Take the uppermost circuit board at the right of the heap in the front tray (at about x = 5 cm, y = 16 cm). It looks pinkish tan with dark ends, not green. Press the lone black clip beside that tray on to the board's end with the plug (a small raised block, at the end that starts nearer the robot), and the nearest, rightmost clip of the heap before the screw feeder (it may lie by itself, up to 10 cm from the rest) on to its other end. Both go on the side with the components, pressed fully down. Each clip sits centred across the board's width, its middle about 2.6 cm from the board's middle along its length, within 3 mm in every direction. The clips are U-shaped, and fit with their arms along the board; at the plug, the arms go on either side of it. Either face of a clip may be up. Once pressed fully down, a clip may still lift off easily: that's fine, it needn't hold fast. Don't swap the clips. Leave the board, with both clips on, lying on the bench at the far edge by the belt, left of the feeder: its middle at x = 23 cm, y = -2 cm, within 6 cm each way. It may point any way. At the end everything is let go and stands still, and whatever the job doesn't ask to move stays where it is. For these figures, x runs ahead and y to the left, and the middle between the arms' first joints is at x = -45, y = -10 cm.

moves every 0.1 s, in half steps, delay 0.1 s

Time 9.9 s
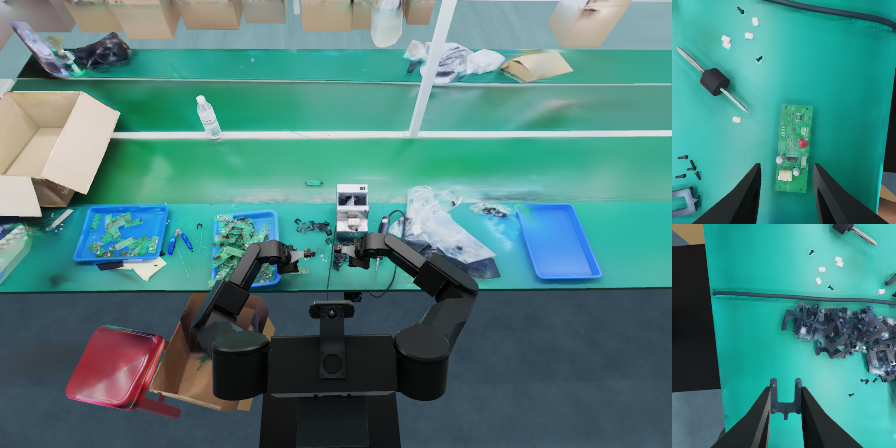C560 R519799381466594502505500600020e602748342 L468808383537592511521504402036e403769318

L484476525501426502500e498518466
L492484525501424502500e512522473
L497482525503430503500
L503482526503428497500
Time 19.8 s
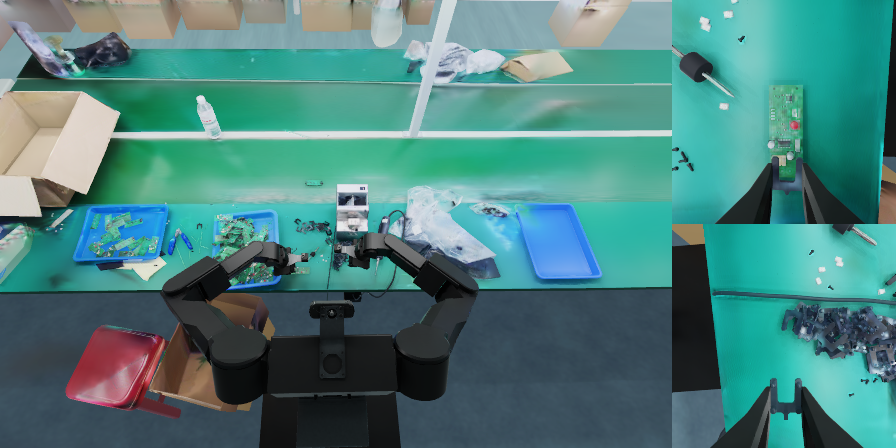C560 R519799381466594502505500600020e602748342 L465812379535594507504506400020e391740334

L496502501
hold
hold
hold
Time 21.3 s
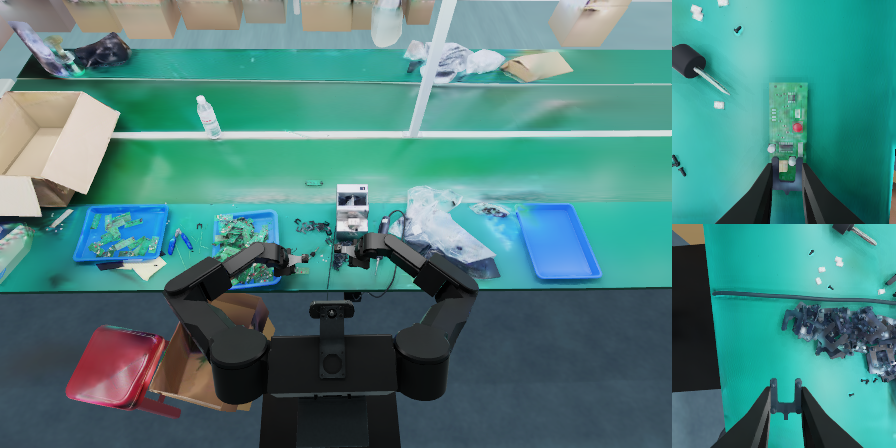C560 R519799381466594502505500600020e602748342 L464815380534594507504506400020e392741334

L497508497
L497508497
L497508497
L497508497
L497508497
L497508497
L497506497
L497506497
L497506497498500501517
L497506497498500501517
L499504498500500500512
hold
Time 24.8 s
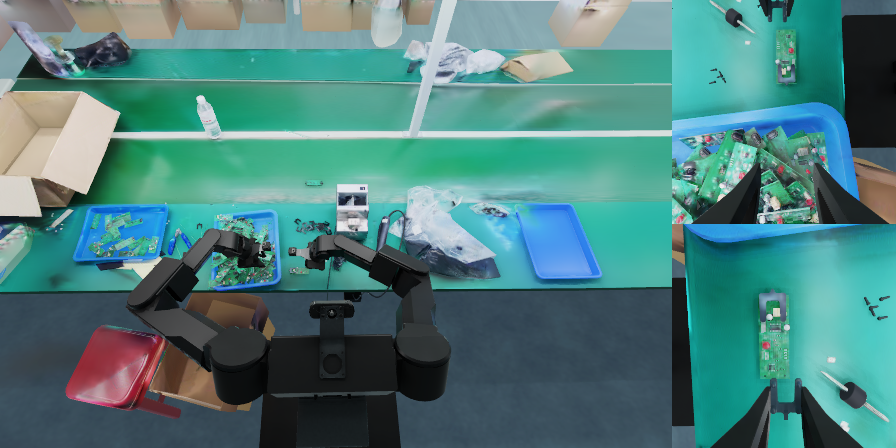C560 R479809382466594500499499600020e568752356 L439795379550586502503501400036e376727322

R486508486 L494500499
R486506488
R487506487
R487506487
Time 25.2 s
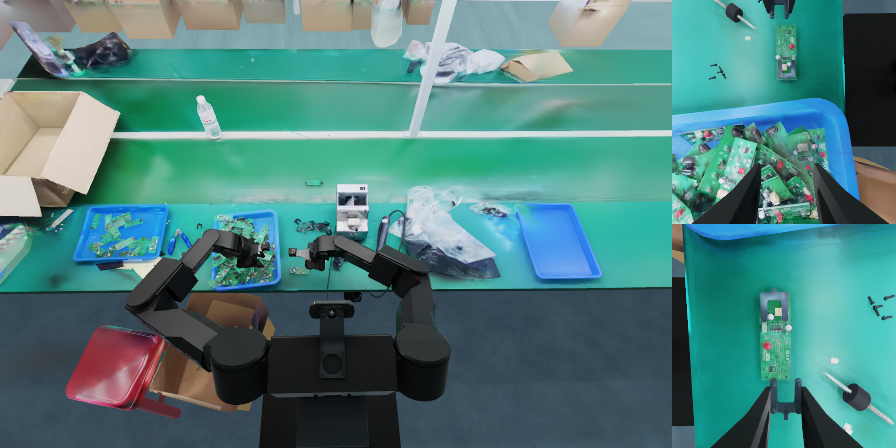C560 R479809382466594500498499600020e567752356 L438795379550587502503501400036e376727322

R488506489
R495504494
hold
hold
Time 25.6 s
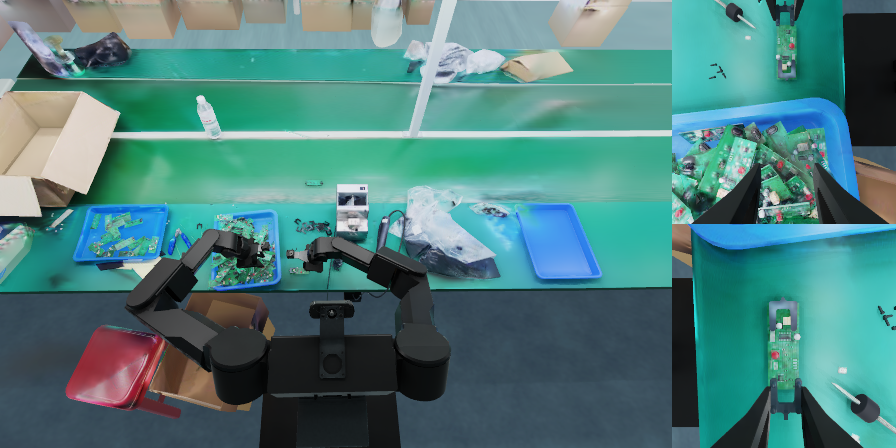C560 R477810381466594499497500600020e566753356 L438795379550587502503501400036e376727322

hold
R500502500
R499504498
R497508497
R496512495
R496514495
R498512494
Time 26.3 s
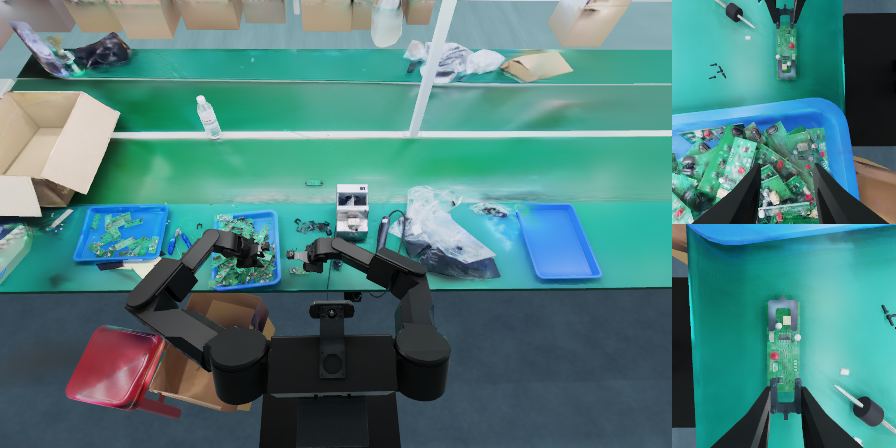C560 R477811381466594499497500600020e566753356 L438795379550587502503501400036e376727322

R497508497
R499506498
hold
hold
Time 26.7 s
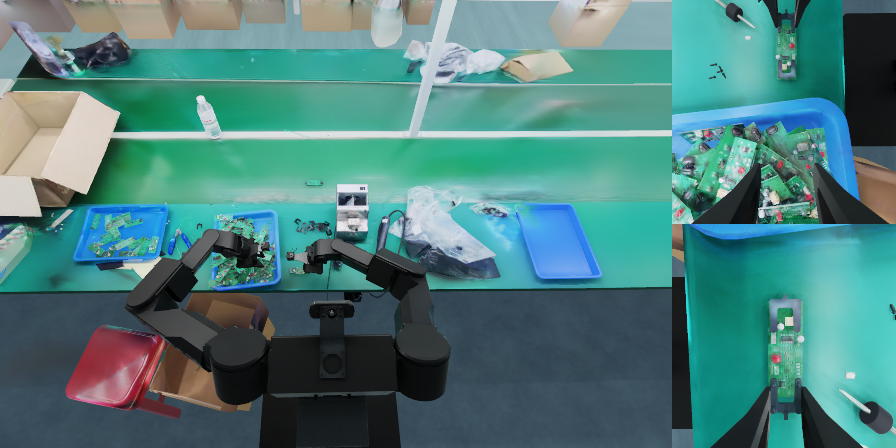C560 R477813380466594499498500600020e566754355 L438795379550587502503501400036e376727322

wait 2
R499502498499498498500
R499504498
R497508503
R500510503
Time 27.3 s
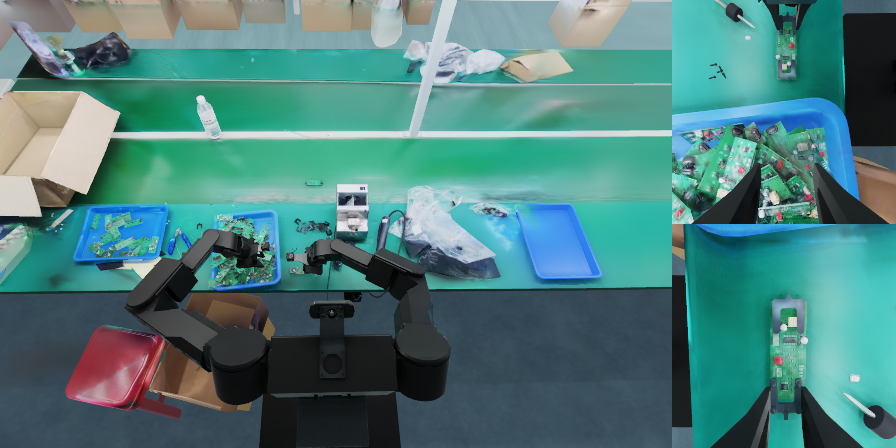C560 R477814380466594498497500600020e565754355 L438795379550587502503501400036e376727322

R503514503
R503516500
R502514499
R500510497
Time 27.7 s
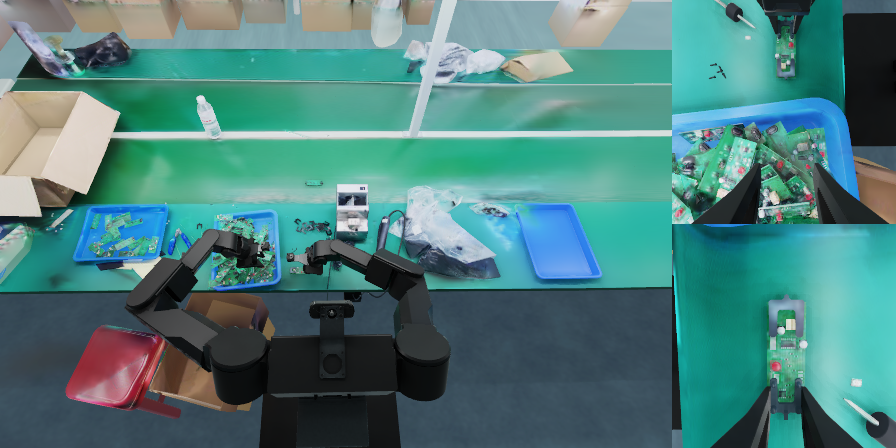C560 R477816380466594499497500600020e565754355 L438795379550587502503501400036e376727322

R500508497
R500508497
R500508497
R500508497
R500508497
R500508497
R500508497
R500508497
R500506497
R500504497
R502504499499500498516
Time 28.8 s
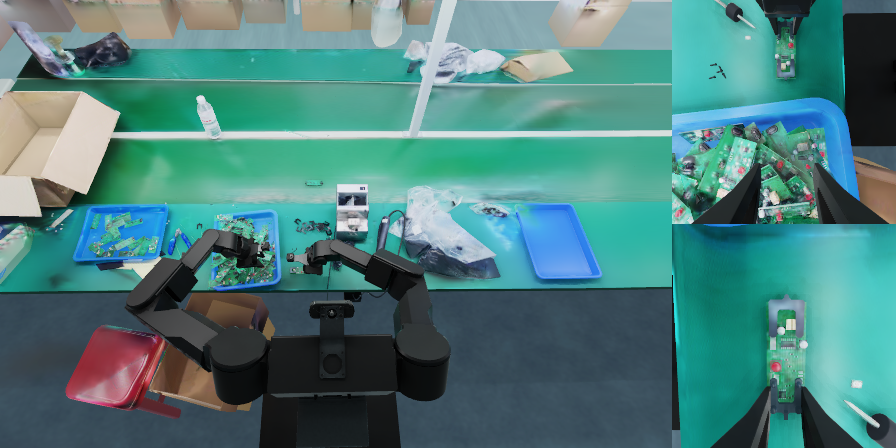C560 R477816380466594499497500600020e564754355 L438795379550587502503501400036e376727322

R500504497497500500516
R500504497497502500512
hold
hold
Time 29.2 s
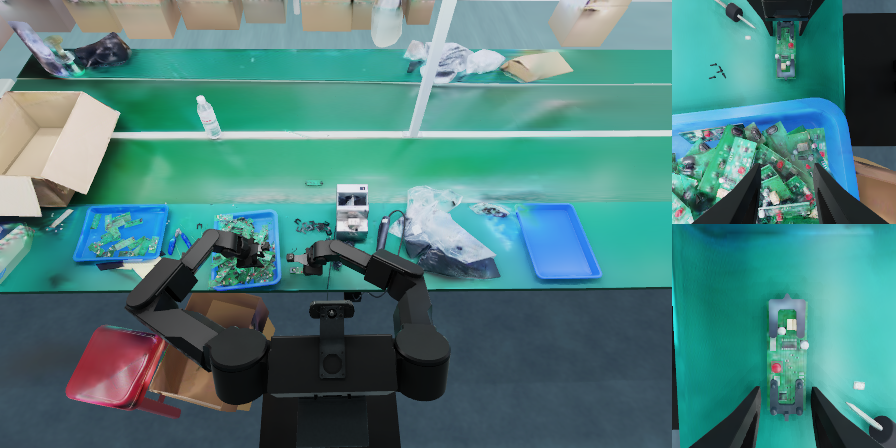C560 R477817380466594499497500600035e564755355 L438795379550587502503501400036e376727322

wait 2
R500490500
R500482500
R498460501
R501442504
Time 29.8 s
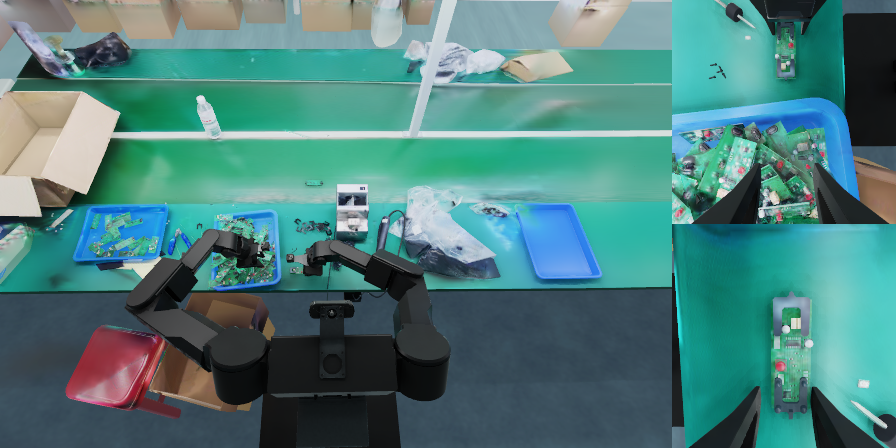C560 R477816379468595497497502600035e565754355 L438795379550587502503501400036e376727322

R515426509 L514504502
R533420519505500503500 L528506500
R573434524507502502500 L567514500
R596446521 L603524497
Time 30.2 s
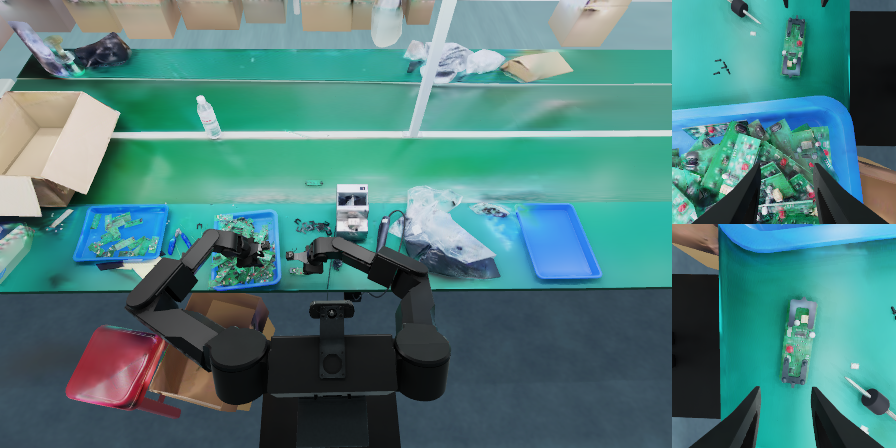C560 R479806378467594496495502600035e570752355 L438795380548588504506501400036e377728323

R622458518 L637530492496508495500
R630462519 L641530490496508495500
R623464519 L618536490499506496500
R611466516 L599542490499506496500
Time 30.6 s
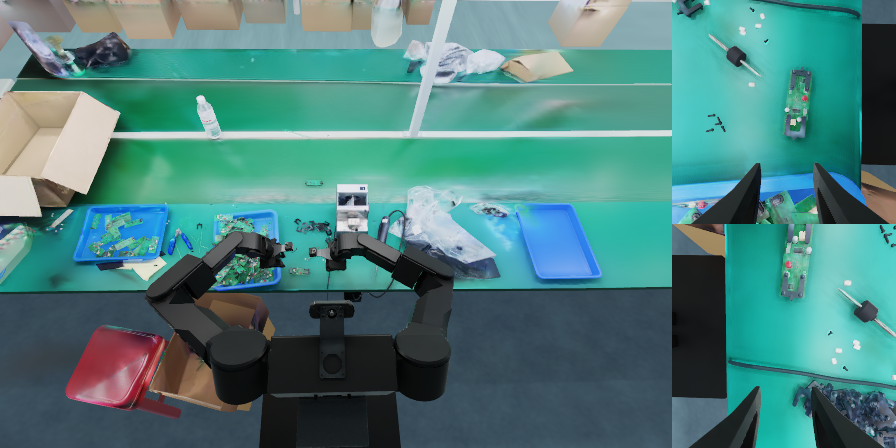C560 R501800379467594496495502600035e587748352 L459800382549587504506501400036e385735330

R575470514 L564554490
R554476513 L541556493e535546508
R524478511 L513548497e523536500
R514482512 L507534499
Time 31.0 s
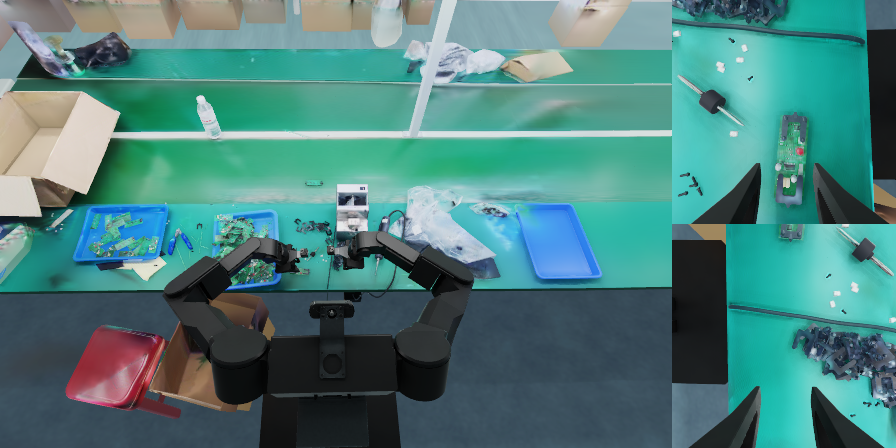C560 R514798379467594497496502600035e598744348 L470811379549587502503500400036e391742333

R509484511 L508514504
R507484512e508482504 L511504504
R509484511e509482505 L512502503
R512484511 L512502503
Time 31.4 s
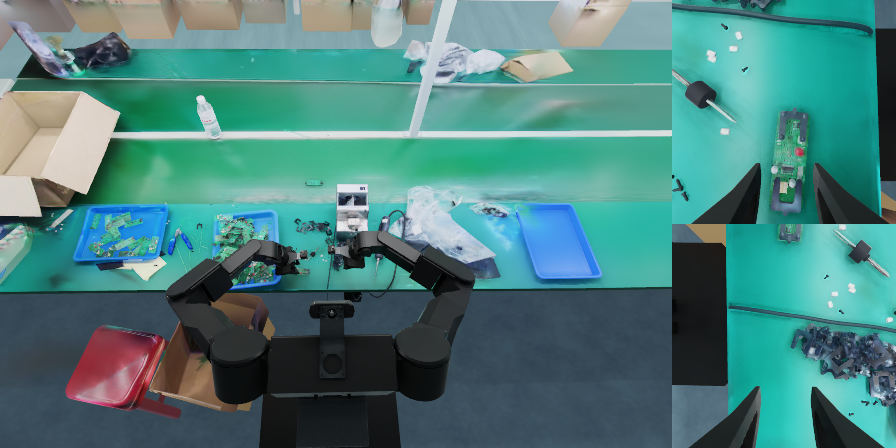C560 R514797380466594498496501600035e599743348 L469812380549587502504500400036e392744333

R510496502 L512502503
L511502501
L510502500
hold
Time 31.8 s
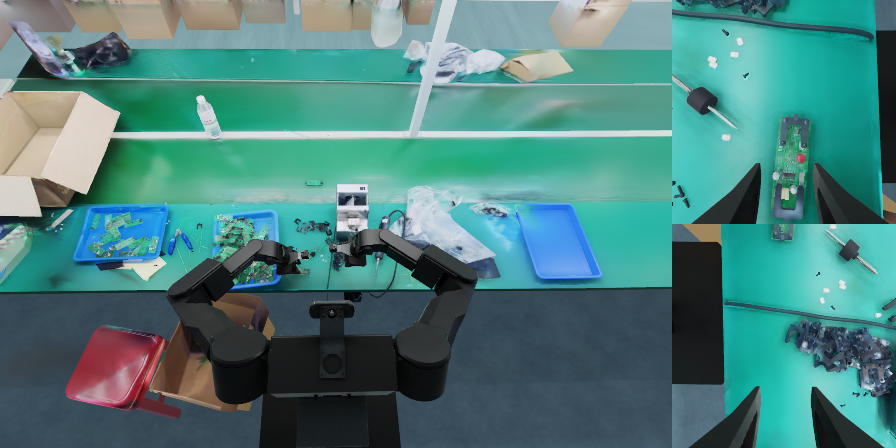C560 R515796381466594499496500600035e600741348 L470812380550587502503501400036e393745333

hold
hold
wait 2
L499504498500504500500
L499506498500506500500
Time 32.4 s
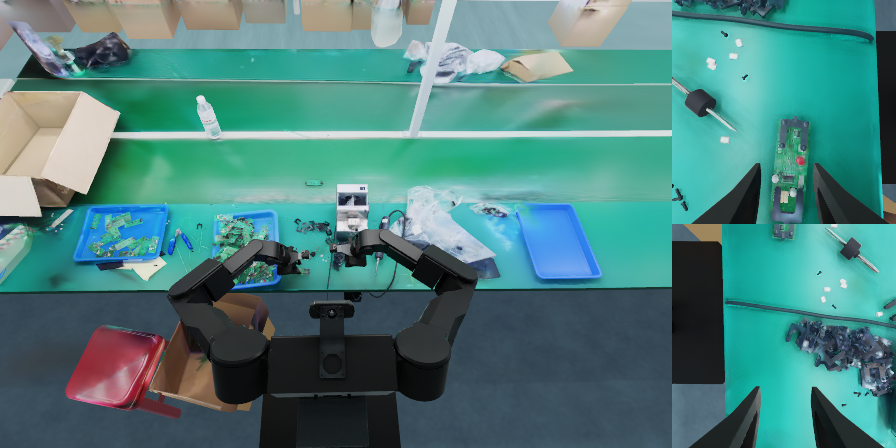C560 R515796381466594499496500600035e600741348 L471813380550587502502501400036e394745334

L500512497497512500500
L500516497498516501500
L498518504498508501500
L498512507
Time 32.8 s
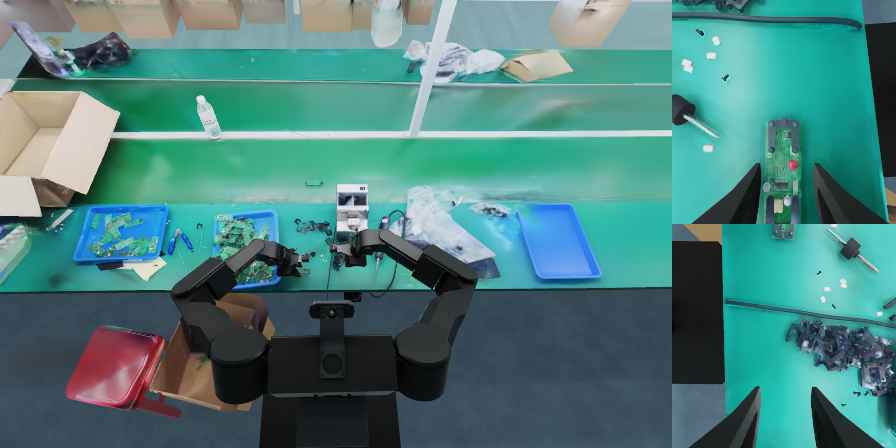C560 R515796381466594499496500600035e600741348 L471816379550586497495499400036e395746335

L495510504
L498506501
L500504500
hold
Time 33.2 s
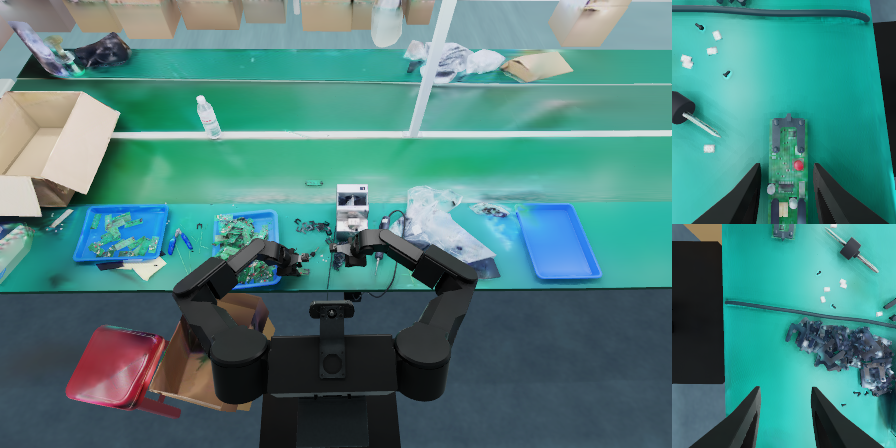C560 R515796381466594499496500600035e600741348 L471817379551586497495499400036e396746335

L500502500501502502482
L500502500501502502482
L500502497500502500490
L500502497500500500493
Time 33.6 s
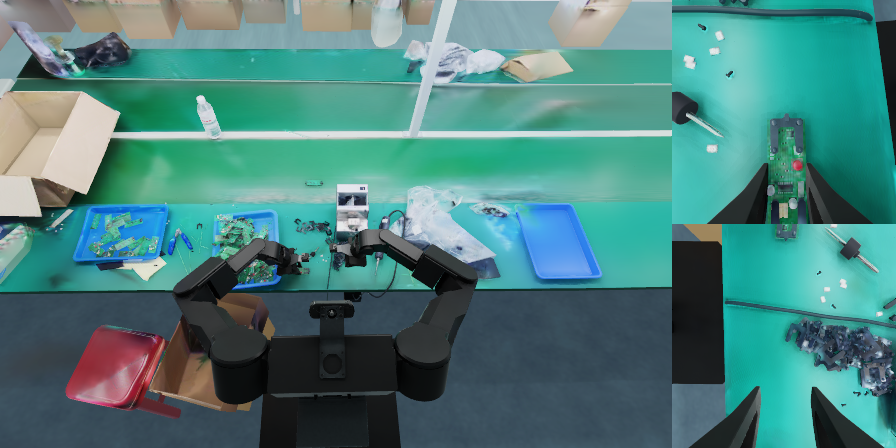C560 R515796381466594499496500600035e600741348 L471817380551586497495500400025e396746335

L499502498500500503494
L500502497498502501494
hold
hold
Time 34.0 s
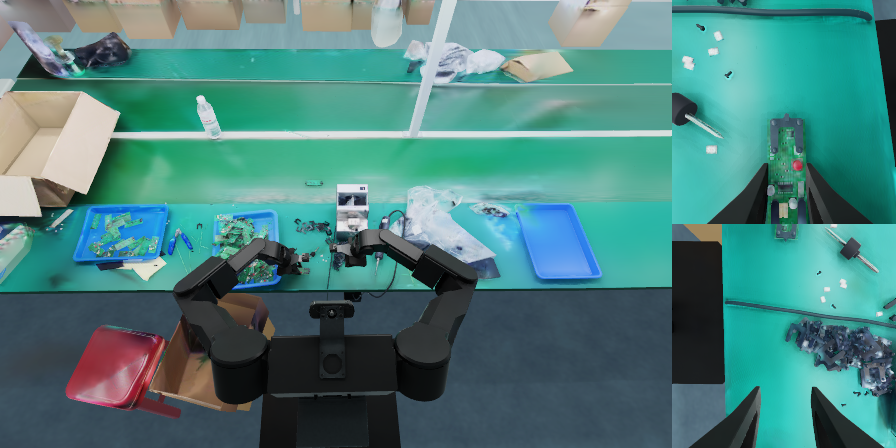C560 R515796381466594499496500600035e600741348 L471817380550586497494500400025e396746336

hold
hold
L499494498500498500490
L499486498
L500464500500494500504
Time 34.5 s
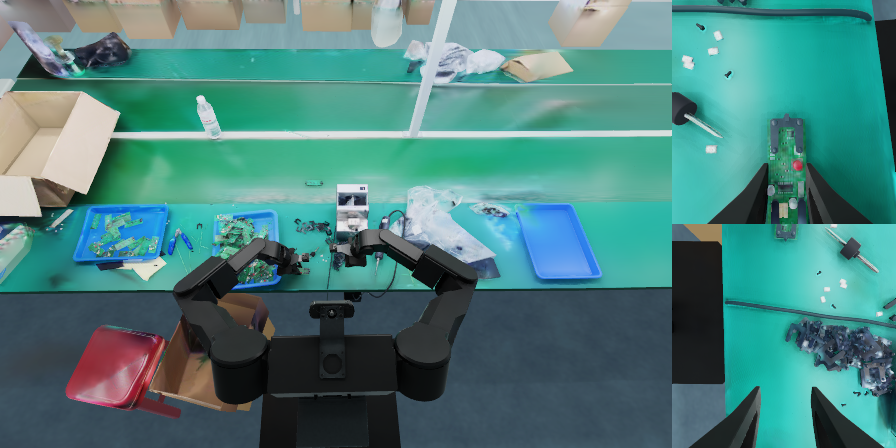C560 R515796381466594499496500600035e600741348 L471817380549587496495499400025e396745336

L501444504502492499500
L499438524506486498500
L496438549506478498500
L502450583506460498500
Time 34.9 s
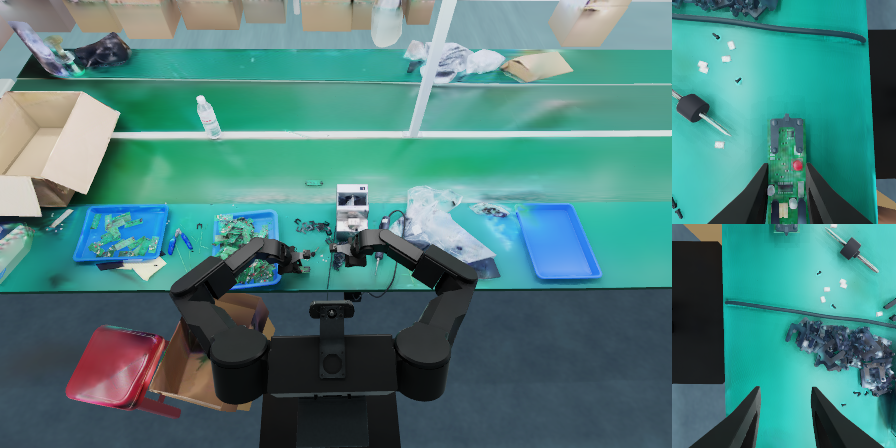C560 R515796381466594499496500600035e600741348 L471810382549587500506497400025e395744336

L507462607507442499500
L517474620505438496500
L523482625503438495500
L517490627502436496500e566534531
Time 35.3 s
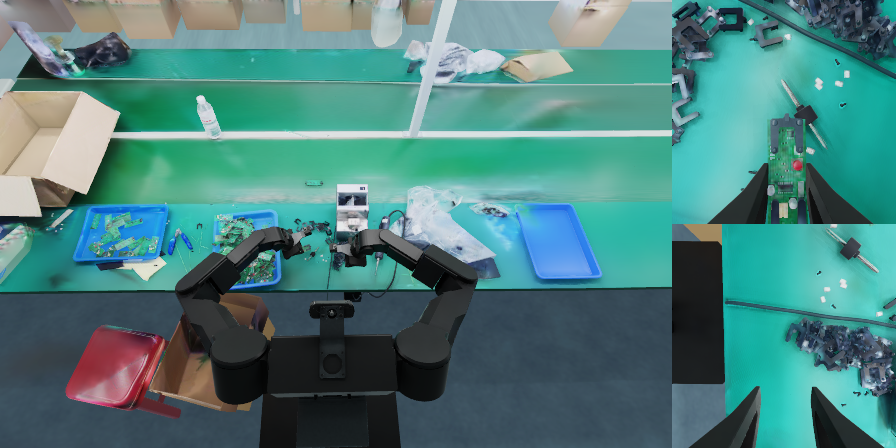C560 R515796381466594499496500600035e600741348 L472807401544588520542500409025e399746338

L512486626502438496500e573528534
L510488631502436496500
L509494629502436499500
L506490629502434499500
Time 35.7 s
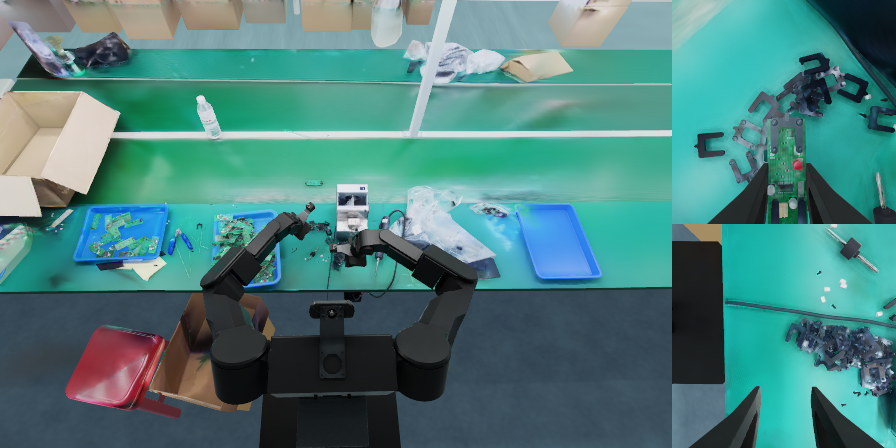C560 R515796381466594499496500600035e600741348 L476808428528588539581500441025e417750347

L505490621503432497500
L500512590500450497500
L496532562499468498500
L479544535496478501500
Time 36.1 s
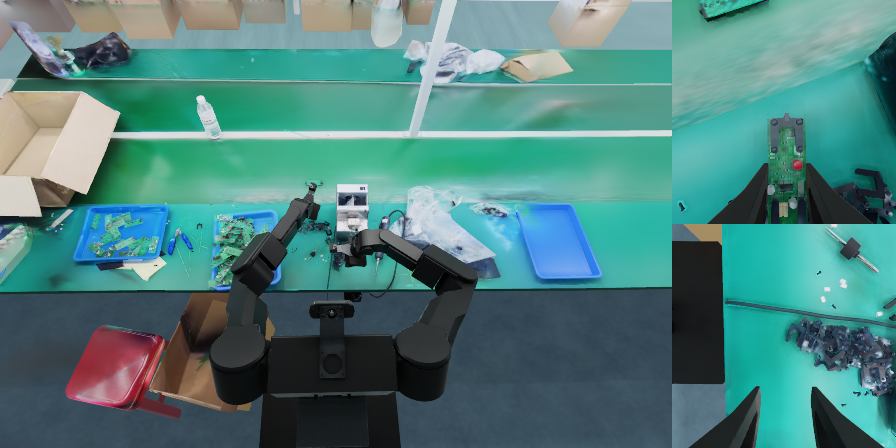C560 R515796381466594499496500600035e600741348 L480809447515586549595500470025e436747356

L474548516496484501500
L479534506497490500500
L487522503497494500500
L493504508
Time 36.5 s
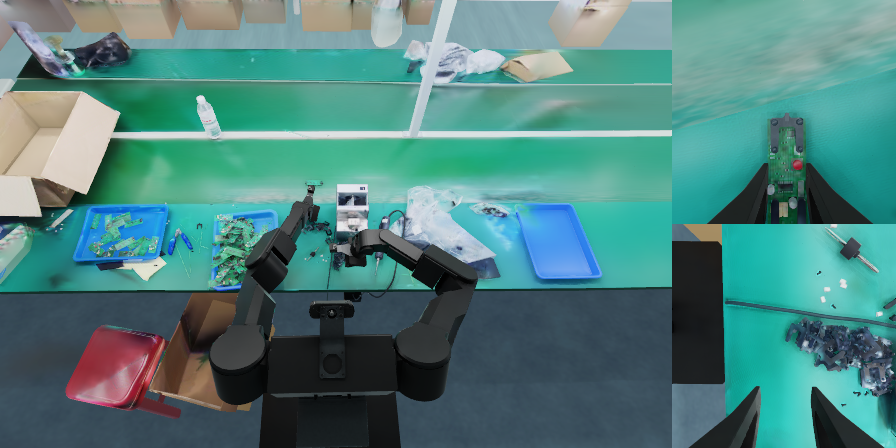C560 R515796381466594499496500600035e600741348 L477817448511587548597501476025e445745358

L495504504
L495500504
L496500501
L496500501
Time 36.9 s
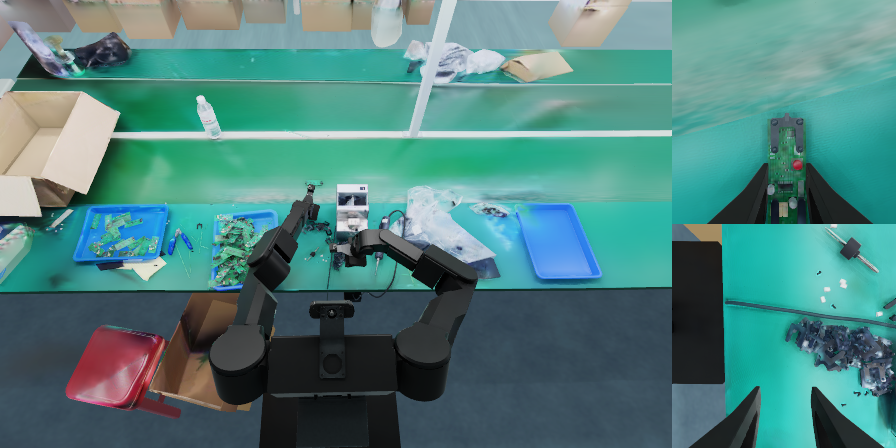C560 R515796381466594499496500600035e600741348 L477817449511587548597502476025e446743359

hold
hold
hold
hold
hold
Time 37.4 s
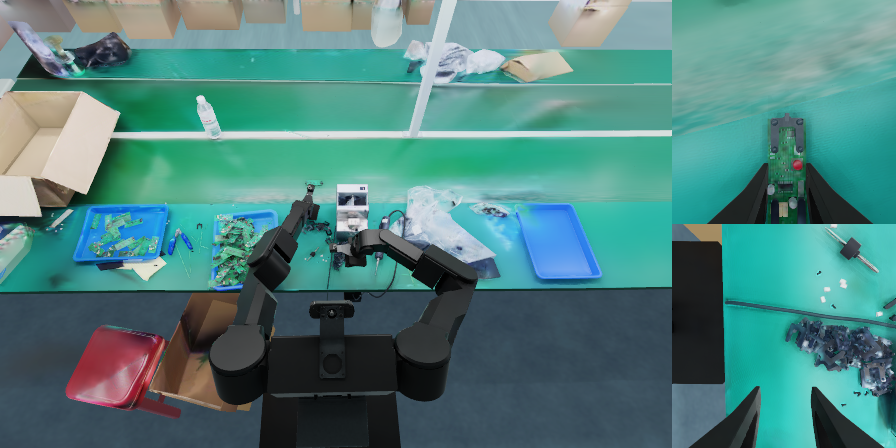C560 R515796381466594499496500600035e600741348 L477817449511587548597501476025e446743359

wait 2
L498504501
L500506500
L496506498500498500518
L497506497500498500518
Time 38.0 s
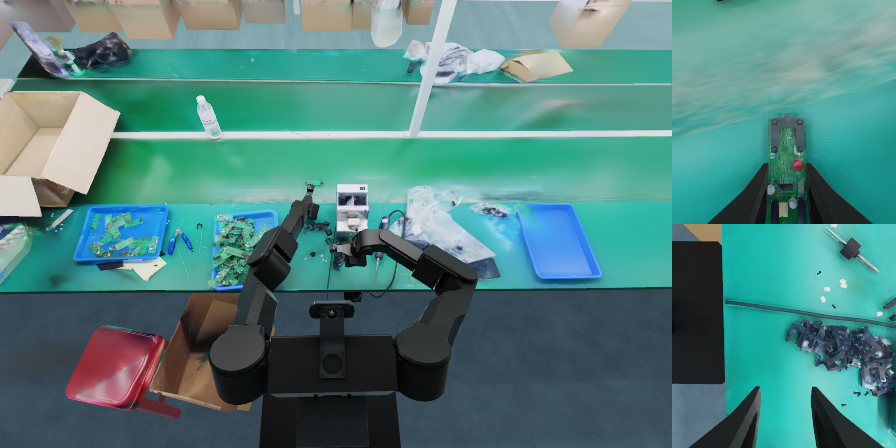C560 R515796381466594499496500600035e600741348 L477817449511587549597501477027e446743359

L500506497499500498513
L505506496
L502506496
L502506496
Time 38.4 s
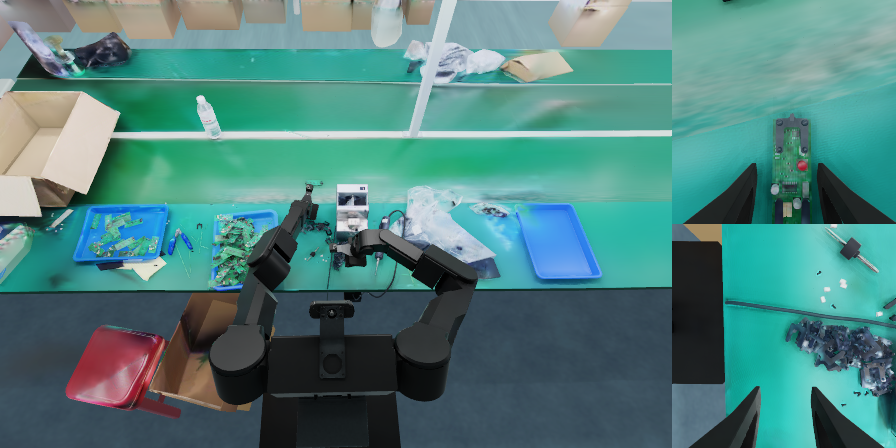C560 R515796381466594499496500600035e600741348 L476817449511586549597500477041e446743359

L502506496
L502500496
L502494496
L502478493
L502464493
L497444487
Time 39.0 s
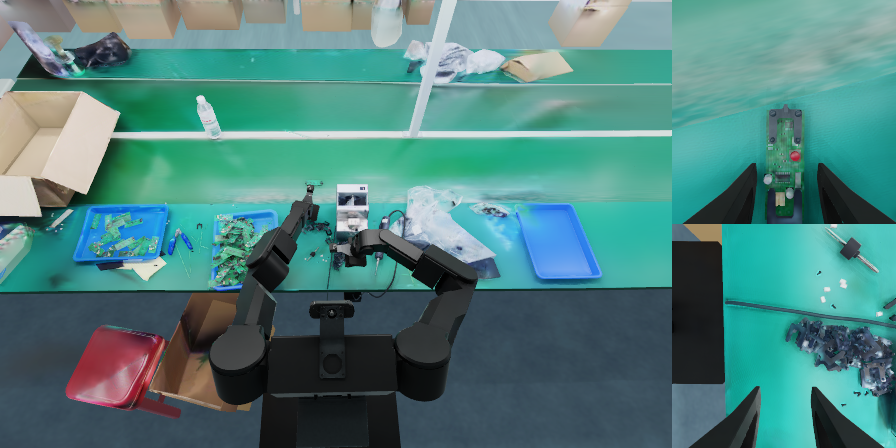C560 R515796381466594499496500600035e600741348 L476816447510588546598500478042e442745358

L497428480507502499500
L502432470509506498500
L505440465509506498500
L506454472506506498500
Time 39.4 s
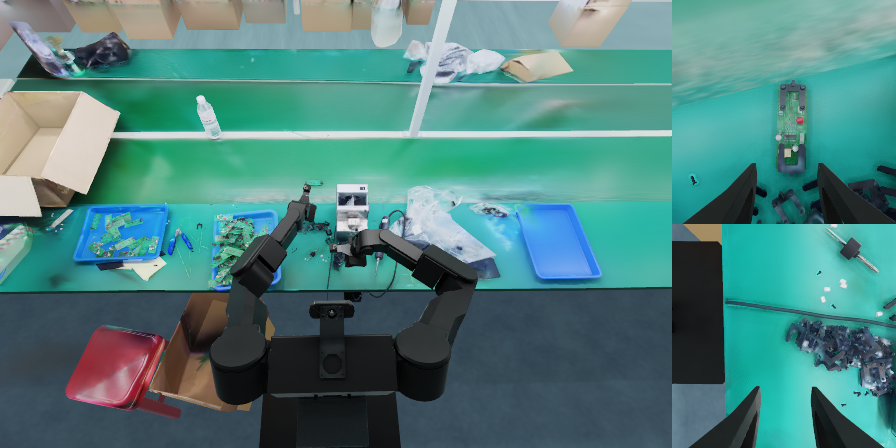C560 R515796381466594499496500600035e600741348 L474808441510588546598500479042e432750353

L505466481506506498500
L501476494504502499500
L498482501
L495488504
